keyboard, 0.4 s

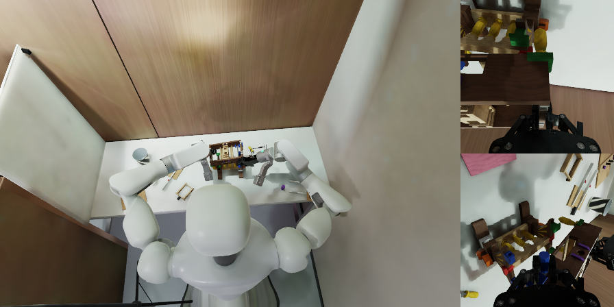R 24 1115 616, -71 69 12, -70 -71 -5, 13. L -135 1113 686, 9 86 50, -99 15 -7, 8. Camera 1298, -2 85 52, 100 3 0

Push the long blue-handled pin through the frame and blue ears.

R> s4 x13 L> x8
